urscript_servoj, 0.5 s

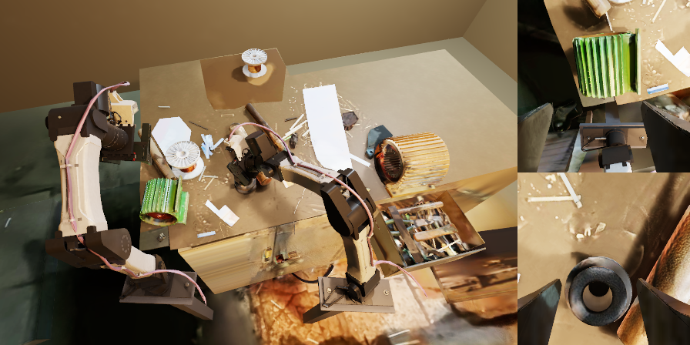R joints 41 119 88 -12 -14 -13, 385 74 239, 38 65 -65, 87 -49 2, 74. L joints 12 86 111 -88 6 10, 275 358 455, 45 0 -89, 1 -100 1, 87. Camera -149 -11 1064, 54 2 -84, 4 -100 0
servoj([0.7235, 2.0779, 1.5380, -0.2023, -0.2364, -0.2349]) # right
rq_move(38) # right
servoj([0.2080, 1.5040, 1.9287, -1.5338, 0.0972, 0.1757]) # left
rq_move(0) # left

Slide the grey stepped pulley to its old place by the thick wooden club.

servoj([0.7230, 2.0847, 1.5064, -0.2014, -0.2206, -0.2266]) # right
